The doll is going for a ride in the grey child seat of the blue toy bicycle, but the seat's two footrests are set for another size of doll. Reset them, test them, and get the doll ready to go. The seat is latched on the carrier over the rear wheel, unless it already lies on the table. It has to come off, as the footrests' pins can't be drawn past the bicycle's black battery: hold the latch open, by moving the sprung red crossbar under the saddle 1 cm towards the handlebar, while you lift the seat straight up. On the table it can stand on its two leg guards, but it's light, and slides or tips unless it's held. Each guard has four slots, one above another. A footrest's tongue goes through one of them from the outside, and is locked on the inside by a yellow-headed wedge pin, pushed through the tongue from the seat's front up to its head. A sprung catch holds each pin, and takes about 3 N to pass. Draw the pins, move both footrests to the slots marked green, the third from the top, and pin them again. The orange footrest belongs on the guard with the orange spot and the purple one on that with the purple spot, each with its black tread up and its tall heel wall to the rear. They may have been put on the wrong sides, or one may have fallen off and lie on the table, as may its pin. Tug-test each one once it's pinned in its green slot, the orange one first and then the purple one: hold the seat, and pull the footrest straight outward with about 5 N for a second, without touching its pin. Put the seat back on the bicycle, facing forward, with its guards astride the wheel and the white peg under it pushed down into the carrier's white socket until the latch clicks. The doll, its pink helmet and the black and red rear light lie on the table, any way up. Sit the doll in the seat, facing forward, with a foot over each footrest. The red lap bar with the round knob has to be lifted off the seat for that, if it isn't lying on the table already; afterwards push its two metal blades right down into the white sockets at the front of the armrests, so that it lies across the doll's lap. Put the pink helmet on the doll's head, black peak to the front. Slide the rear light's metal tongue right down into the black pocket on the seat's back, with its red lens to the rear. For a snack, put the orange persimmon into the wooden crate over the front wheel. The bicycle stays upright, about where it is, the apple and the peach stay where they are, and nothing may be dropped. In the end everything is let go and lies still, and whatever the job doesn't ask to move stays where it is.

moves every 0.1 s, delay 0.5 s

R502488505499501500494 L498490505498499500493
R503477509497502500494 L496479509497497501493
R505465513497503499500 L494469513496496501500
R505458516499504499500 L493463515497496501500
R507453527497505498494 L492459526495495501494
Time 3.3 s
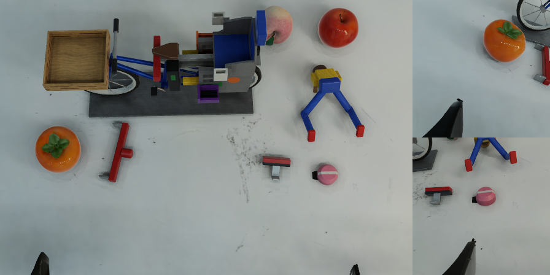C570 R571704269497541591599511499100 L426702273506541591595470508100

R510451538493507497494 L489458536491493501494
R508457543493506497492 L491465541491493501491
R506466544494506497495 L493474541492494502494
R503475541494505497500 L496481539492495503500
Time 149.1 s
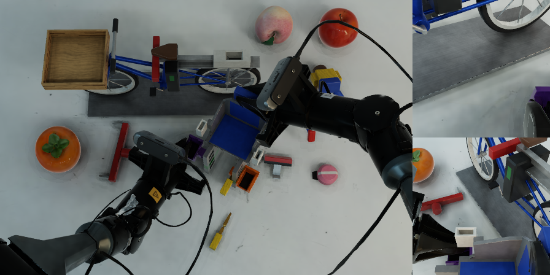C570 R515689337426552543550500587014 L492722328542548577589497454005

R506505510500505500490 L495503499
R506505510499504500490 L496502500
R506505510500504500490 L496502499
R506505509500504500490 L497501499
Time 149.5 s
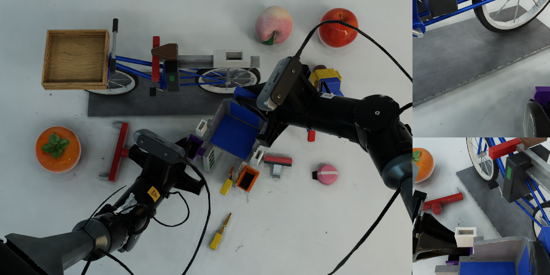C570 R515689337426552543550500587014 L492722328544548576587497451005

R506504510500505500490 L498500500
R507505510500505499490
R506505510500504499490 L499499502
R506505509500504500490
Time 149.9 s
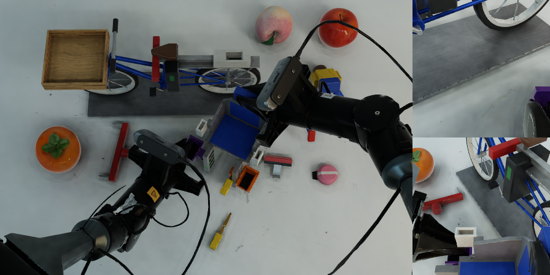C570 R515689337426552543550500587014 L492723328544549575587497451005

R506504510500504500490
R506505510500504500490
R506505510500504499490
R506505510500504499490 L502499501
R506505510500504500490 L503500502500498499500
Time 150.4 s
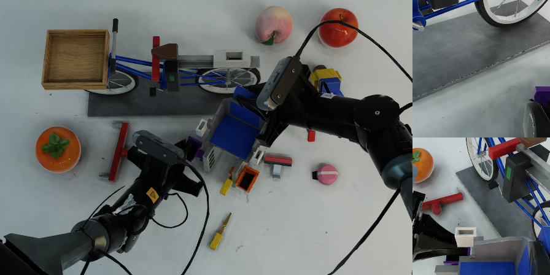C570 R515689337426552543550500587014 L492723327544549575587497451005

R506504510500504500490 L505500501
R506505510500504500490 L506499500
R507505510500504499490 L508500498
R507505510500504499490 L509501497
R506505510500504499490 L507503497
R506504510500505500490 L506504497
R506505510500505500490 L506505497
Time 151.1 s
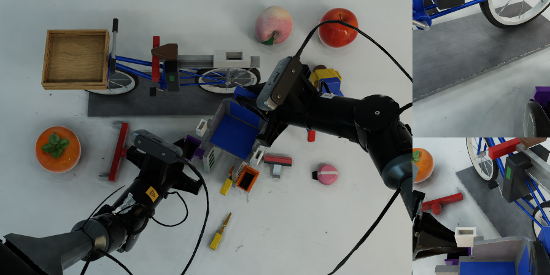C570 R515689337426552543550500587014 L491723328543549576588496453005

R506505510500504500490 L507506496
R506505509500504499490 L509504495
R506505509500504499490 L512503494
R506505510500504500490 L512503493
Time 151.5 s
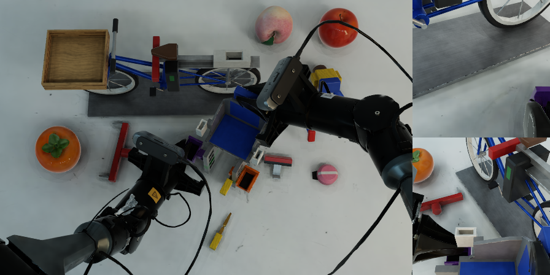C570 R515689337426552543550500587014 L492723327542549576589496454005

R506504509500504500490 L514502493500503501500
R506505509500504500490 L517502493501503502500
R506505510500504499490 L518501492501504502500
R506505510500504499490 L518501493501504501500
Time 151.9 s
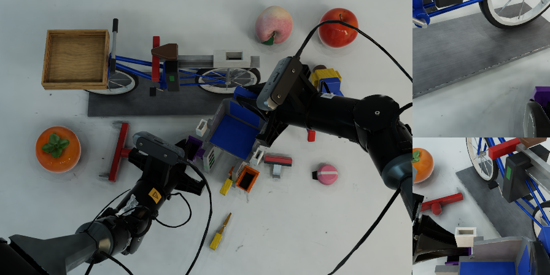C570 R515689337426552543550500587014 L492723328541549577589495455005

R506505510500505500490 L518501493500505501500
R506505510500505500490 L518501493501505501500
R506505510500504500490 L518501493501505501500
R506505510500504500490 L518501493501505501500
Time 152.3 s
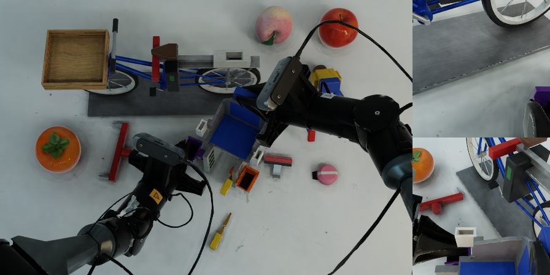C570 R515689337426552543550500587014 L492723327540549578590495457005

R506505509500504500490 L518501493501505501500
R506505510500504500490 L516500494501505501500
R506505510499504500490 L516500494501505501500
R506505510499505500490 L516500494501505500500
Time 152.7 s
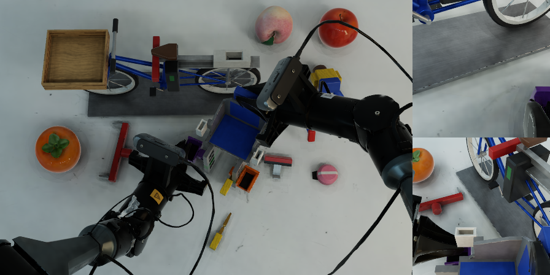C570 R515689337426552543550500587014 L492723327539549578591496458005

R507505510500505499490 L513500495501506500500
R507505510500505500490 L509499497501506501500
R506505510499504500490 L506499499501506501500
R506505510499504500490 L504499499501505501500
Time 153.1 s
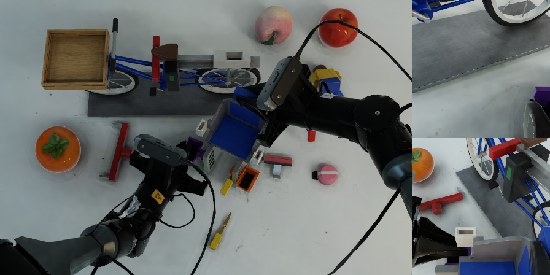C570 R515689337426552543550500587014 L492724327539549578591496458005

R506505510500504500490 L502499500500504500500
R506505510500505500490 L500499501
R506505510500505500490 L497498502
R507505510500505499490 L495498502
R506505509500504500490 L495499502
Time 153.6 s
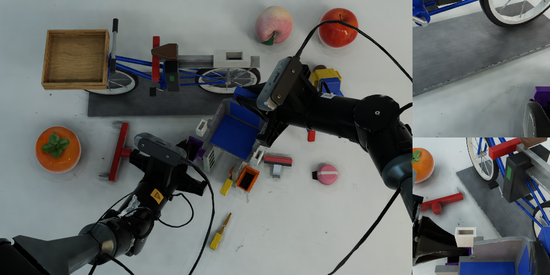C570 R515689337426552543550500587014 L492723327540549577589497455005

R506505510500504500490 L496499501
R506505509500504499490 L496499501
R506505510499504500490 L495499501
R506505510500504500490 L495499501
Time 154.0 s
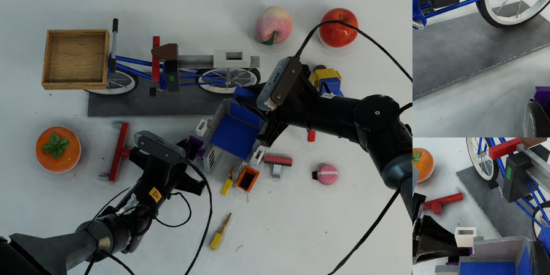C570 R515689337426552543550500587014 L492723328543549576588497452005

R506504510500505500490 L495499501
R507505510500505500490 L497499500
R506505510500504499490 L497500500
R506505509500504499490 L497501500
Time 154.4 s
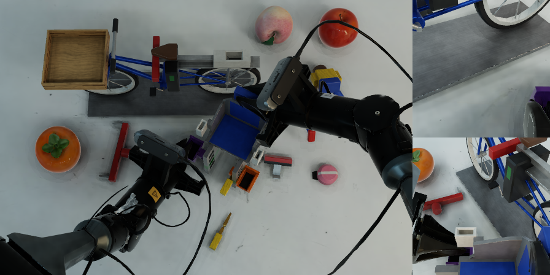C570 R515689337426552543550500587014 L492723328544549576587497452005

R506505509500504500490 L498502500
R506504510500504500490 L498501500
R506505510500504500490 L499501500
R506505510500504500490
R506505510500505499490
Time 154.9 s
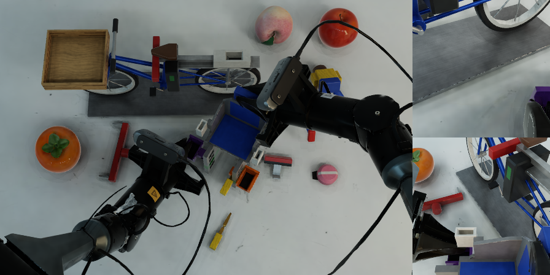C570 R515689337426552543550500587014 L492723328544548576587497452005

R507505510500505499490
R506505510500504499490 L500500499501499501500
R506505509500504500490 L500499498
R506504509500504500490 L502499497
R506505510500504500490 L506498497
R506505510500504499490 L508498497
R506505510500504499490 L508498497
R506505510500504499490 L506499498
R506505510500504500490 L505500498
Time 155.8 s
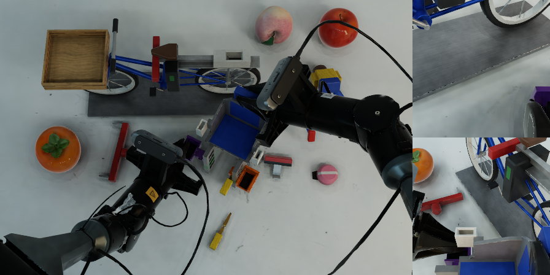C570 R515689337426552543550500587014 L491723328542549576588497453005

R506504510500504500490 L505501497
R506504510500504500490 L505503496
R506505510500504499490 L507502495
R506505510500504499490 L510501494
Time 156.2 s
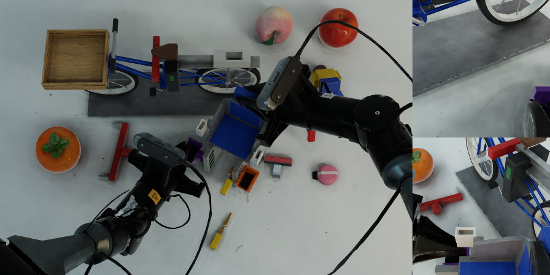C570 R515689337426552543550500587014 L492724327542550576588497453005

R506505510500504500490 L510501495
R506504510500505500490 L512500494
R506505510500505500490 L515500494
R506505510500504499490 L517499493
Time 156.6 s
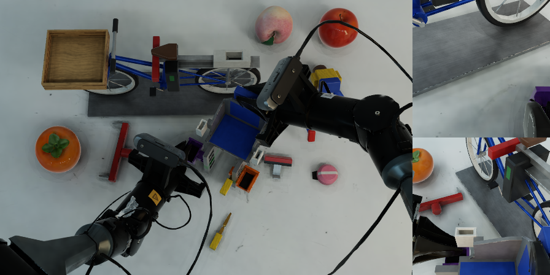C570 R515689337426552543550500587014 L492723327542549577589497454005

R506505509500504499490 L516499494500503501500
R506505509500504500490 L516499494500504500500
R506504510500504500490 L516499494500504500500
R506505509500504500490 L515499494501504500500
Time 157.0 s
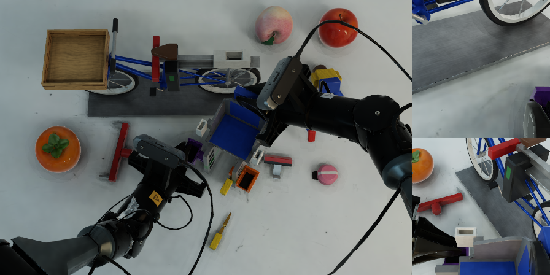C570 R515689337426552543550500587014 L492723326540549578590497456005

R506505510500504499490 L515499494501504500500
R506505510500504499490 L515499494501504500500
R506505510500504500490 L513499495501504500500
R506504510500504500490 L505500499
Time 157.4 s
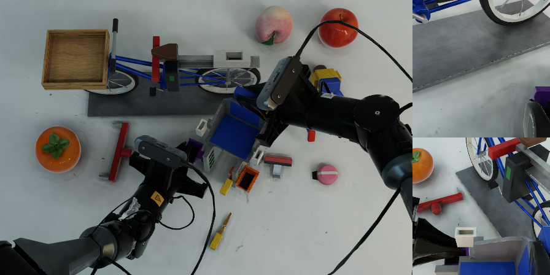C570 R515689337426552543550500587014 L492723326539549578590497457005

R506504510500504500490
R507505510500504499490
R507505510500504499490 L500500501500500501516
R507505511500505499490 L500500501500500500516
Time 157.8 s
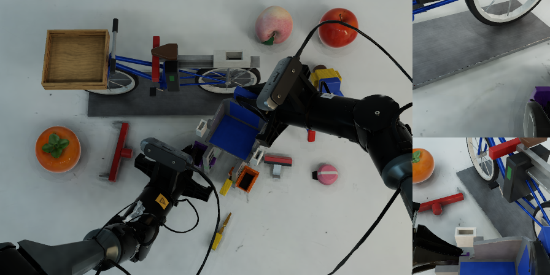C570 R515689337426552542550500587014 L496723324542549577589497454004

R507505511500505500490 L499500501500500500510
R506504511500505500490 L496501502
R506505510500504500490 L496501502
R506505510500504499490 L496501502
R506505510500504499490 L492496491
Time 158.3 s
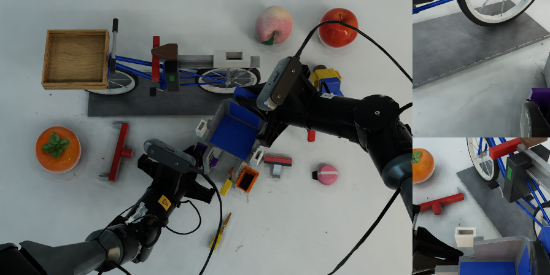C570 R515689337426552542550500587014 L497723324542548577588497453013

R506505510500504499490 L487490481
R506504510500504500490 L483485473
R506504510500504500490 L483481470
R506505510500504500490 L494488466
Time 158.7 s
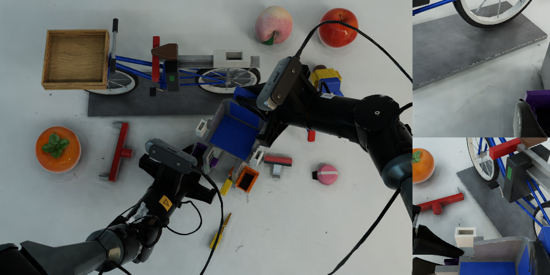C570 R515689337426552542550500587014 L497723324543548576588498452018

R507505511500505499490 L504496462499498499500
R507505511500505499490 L509502462
R507505510500504499490 L508502462499498499500
R506504510500504500490 L506500461499497499500
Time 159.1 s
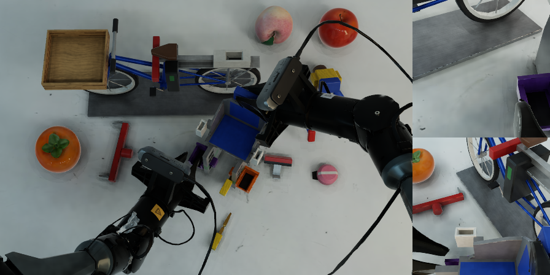C570 R515689337426552542550500587014 L494720318543549576587498451018

R506504510500504500490 L505499463499497499500
R506504510500504499490 L503500462498497499506
R507505511500504499490 L500501462497497500506
R506504511500504499490 L498501464497496500500
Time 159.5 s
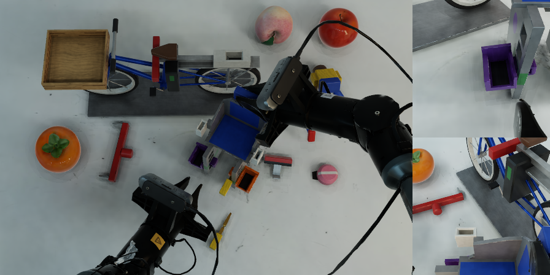C570 R515689337426552542550500587014 L496719304544550574587497450018

R506504510501504499490 L496501475498496500500
R506505510501504499490 L496504481499496501500
R506505510501504499490 L496506485500497502500
R506504510500504500490 L497508486500498503500
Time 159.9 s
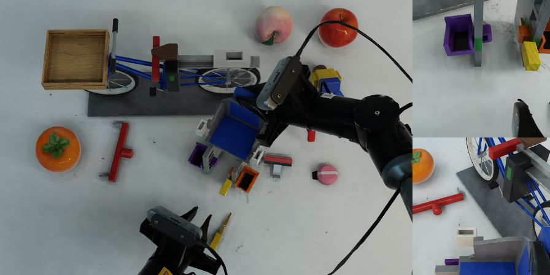C570 R515689337426552542550500587014 L500720292544552573587496450022

R506504509500504500490 L496510489500498504500
R506505509500504499490 L496510491499498504500
R506505510500504499490 L496508493500498503500
R506505510501504499490 L497506494500498502500
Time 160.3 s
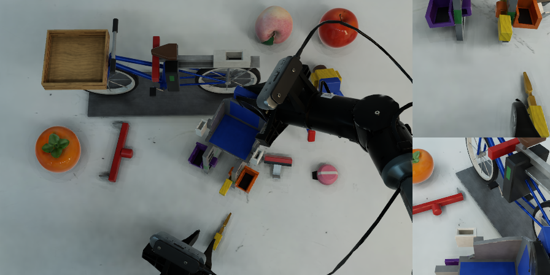C570 R515689337426552543550501586014 L501720283543553573587495452023

R506504510501504499490 L498505494500498502500
R506504509500504499490 L498505495500497502500
R506505509500504500490 L498504496500497502500
R506504509500504500490 L497502499
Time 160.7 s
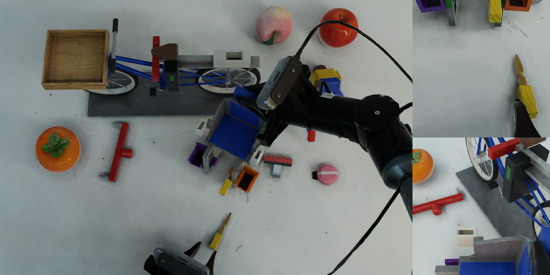C570 R515689337426552543550501586014 L501723279542555572587497451023

R506504509501504499490 L497501500
R506505509500504499490 L497500501
R506505509500504499490 L497500501
R506504509500504500490 L497500501
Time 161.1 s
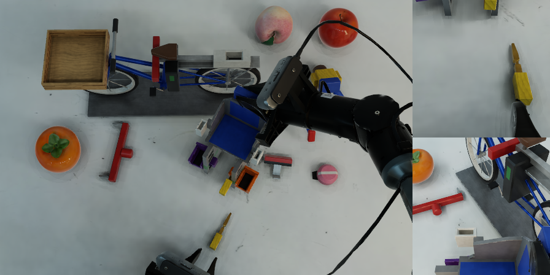C570 R515689337426552543550501586014 L501725276540557572588499452023

R506504509500504500490 L497500501
R506504509501504499490 L497500501
R506505510501504499490 L498500501
R506505509501504499490
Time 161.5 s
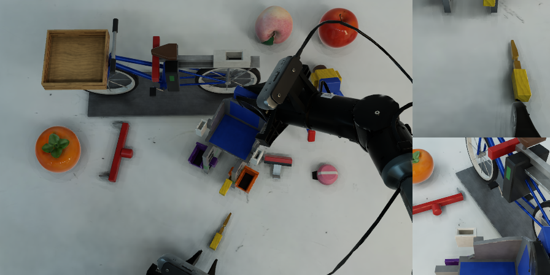C570 R515689337426552543550501586014 L501725276540557572588500452023

R506505509500504499490
R506505509500504499490
R506505509500504499490 L503504505
R506504509500504499490 L506508510500501500500
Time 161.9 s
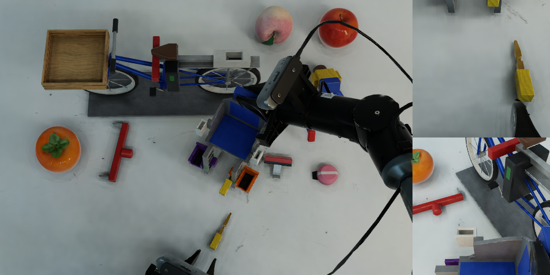C570 R515689337426552543550501586014 L501725276539557573588500453023

R506504509500504500490 L508510514
R506504509500504500490 L508509515
R506504509501504499490 L507506510
R506505510501504499490 L506505508
R506505509501504499490 L505505508
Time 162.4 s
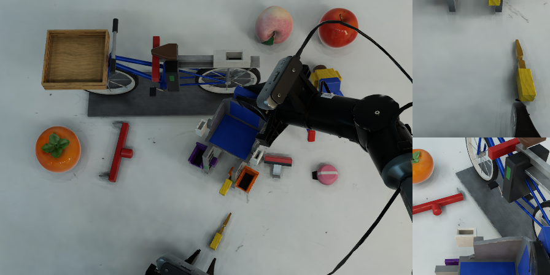C570 R515689337426552543550501586014 L501726277538557573589501454023

R506505509500504499490 L504505508
R506505509500504499490 L504505508
R506505509500504499490 L505505507
R506504509501503499490 L505506507
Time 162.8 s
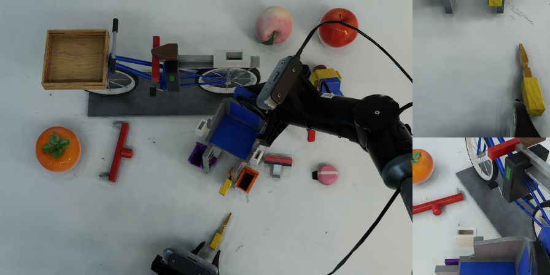C570 R515689337426552543550501586014 L503729280538556573588501453023

R506504509501504499490 L504505506
R506504509501504499490 L503503504
R506505509500504500490 L502502502
R506504509500504500490 L501502501
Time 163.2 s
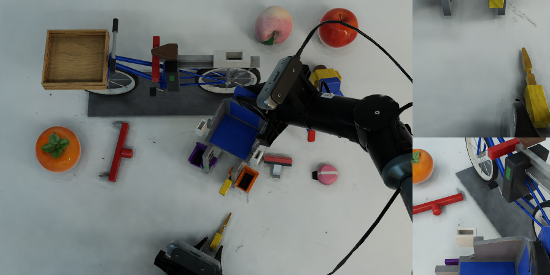C570 R515689337426552543550501586014 L504730283538556573588501453023

R506505509500504499490 L501502501
R506505509500504499490
R506505509501504499490
R506504509501504499490
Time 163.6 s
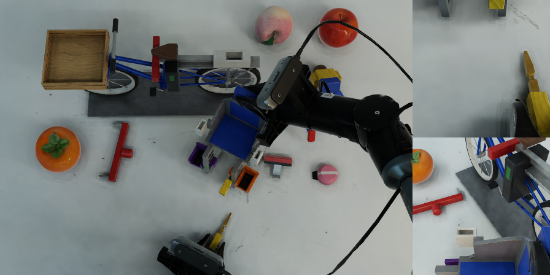C570 R515689337426552543550501586014 L505731284538556574588501453023

R506504509500504499490
R506505509500504499490
R506504509501504500490
R506504509501503499490
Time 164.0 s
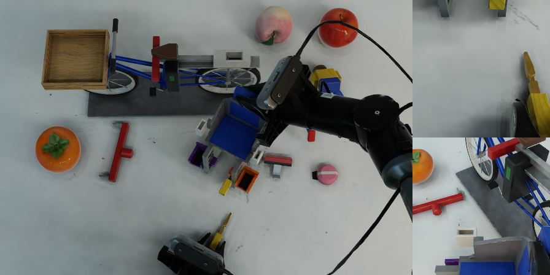C570 R515689337426552543550501586014 L505732284539556573588501453023

R506505509500504499490 L500500500500501499476
R506505509500504499490 L500500500500501499476
R506504510501504499490 L499500499500500500489
R506504509501503499490 L498500499501500501489
R506504509501503499490 L497500499501500501489
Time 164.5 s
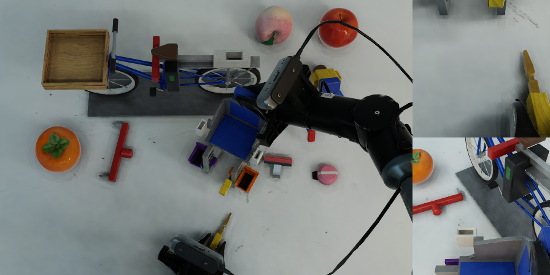C570 R515689337426552543550501586014 L505732284539557573588500453023

R506504509500504500490 L497500500
R506505510500504500490 L497500500
R506505510500504499490 L498500500
R506505510501504499490
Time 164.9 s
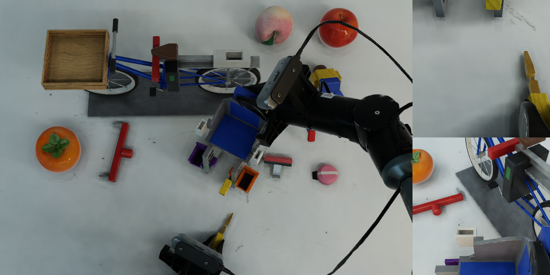C570 R515689337426552543550501586014 L506732284540556572588499452011

R507505510501504499490
R506504510501504499490
R506505509500504499490
R506505509500504499490
R506504509500504500490
R506504509501504499490 L499488499
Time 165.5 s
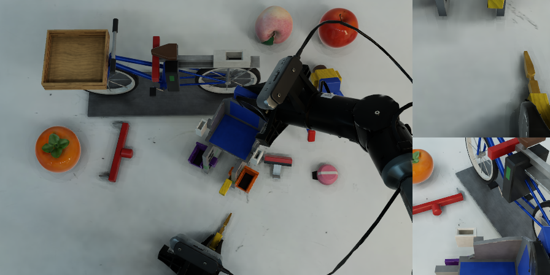C570 R515689337426552543550501586014 L505732285540556573588500452011

R506504509501503499490 L498475499
R506505509501503499490 L485472497501501497490
R506504509500504500490 L473477494501502495490
R506504510500504499490 L475487494500502495490
R506505510500504499490 L480491510502502495490
R506504510501504499490 L483493526503502495490
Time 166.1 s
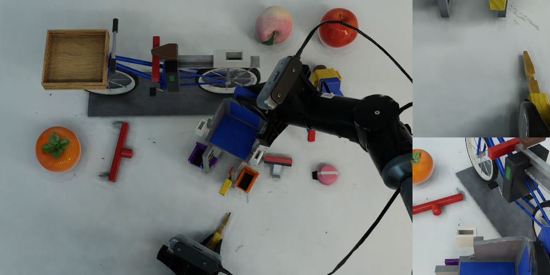C570 R515689337426552543550501586014 L505729285539556573588501453011

R506504510501504499490 L485494528503502495490
R506505510501504499490 L494494528503502495490
R506504509501504499490 L501495527503502496490
R506504509500504499490 L504497525503502497490
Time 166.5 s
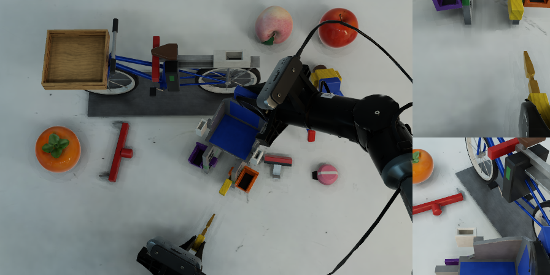C570 R515689337426552543550501586014 L497725283541555573587499451011

R506505509500504500490 L506497521503501497490
R506504509500503500490 L508496518502501497490
R506504509501503499490 L508495516502501497490
R506505509501504499490 L508495515
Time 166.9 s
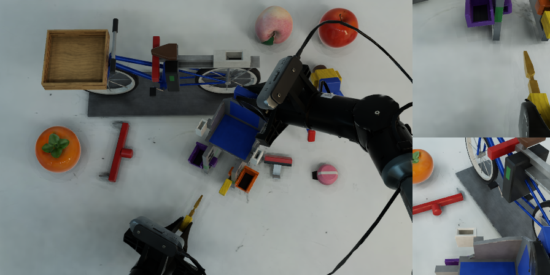C570 R515689337426552543550501586014 L492724292543552574587497451011

R506504510501504499490 L507496511
R506505510500504499490 L506497511
R506505509500504499490 L506498511
R506504509501504500490 L506498511
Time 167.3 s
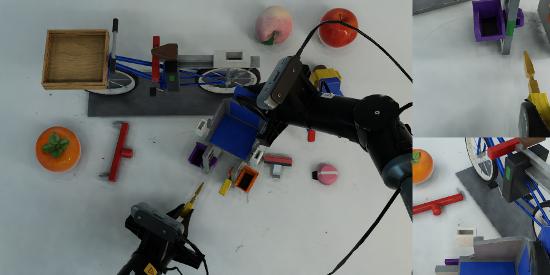C570 R515689337426552543550501586014 L492725298545550574587497450011

R506504509501504499490 L506499509
R506505509500503499490 L504499507
R506505509500503499490 L503499505
R506504509501504500490 L503499503
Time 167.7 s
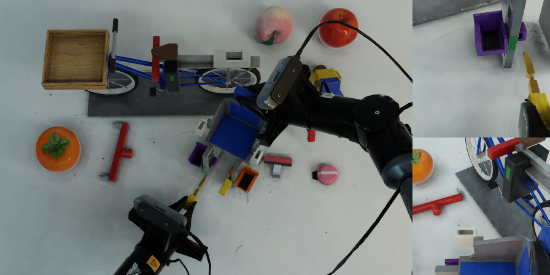C570 R515689337426552543550501586014 L494724301546548575586497450011

R506504510501504499490 L503499503
R506505510501504499490 L503499503
R506505509500504499490 L503499502
R506505509500504499490 L502499501
